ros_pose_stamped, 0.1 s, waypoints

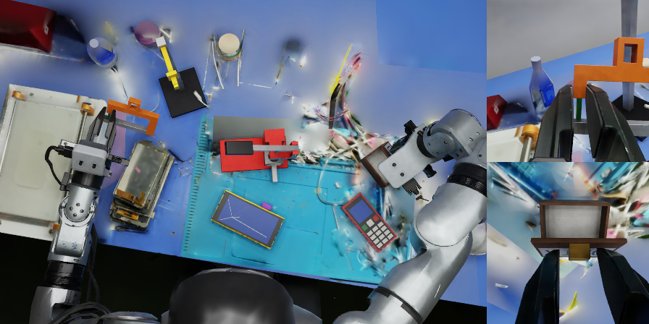R 286 -284 91, -9 12 -99, 78 62 0, 27. L 334 245 154, 98 -21 -3, -21 -95 -25, 10. Camera 159 8 873, 14 0 -99, 4 -100 1
right_pose: {position: {x: 0.2862, y: -0.2843, z: 0.0907}, orientation: {x: -0.435, y: -0.898, z: -0.033, w: 0.065}}
right_gripper: {position: 0.0271}
left_pose: {position: {x: 0.3337, y: 0.2452, z: 0.1543}, orientation: {x: -0.700, y: 0.163, z: -0.695, w: 0.016}}
left_gripper: {position: 0.0097}

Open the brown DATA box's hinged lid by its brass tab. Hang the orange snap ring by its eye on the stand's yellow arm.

right_pose: {position: {x: 0.2862, y: -0.2843, z: 0.0907}, orientation: {x: -0.435, y: -0.898, z: -0.032, w: 0.060}}
right_gripper: {position: 0.0286}
left_pose: {position: {x: 0.3294, y: 0.2250, z: 0.1593}, orientation: {x: -0.670, y: 0.131, z: -0.730, w: 0.028}}
left_gripper: {position: 0.0000}
